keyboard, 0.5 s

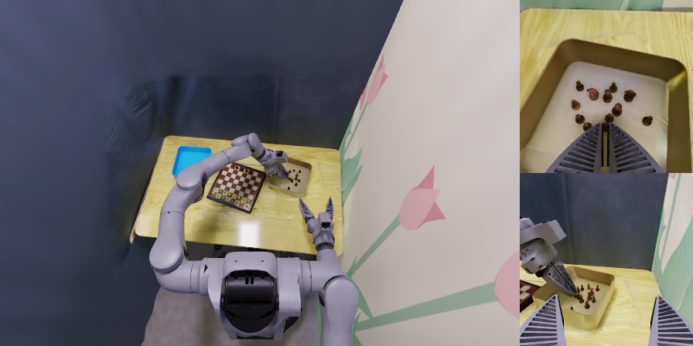R 226 1100 449, 0 36 93, 100 -1 1, 119. L 117 1248 644, 53 85 -5, -9 0 -100, 6. Camera 1272, -1 88 47, 100 1 0

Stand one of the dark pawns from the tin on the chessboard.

L> a16 r55 s2 x5
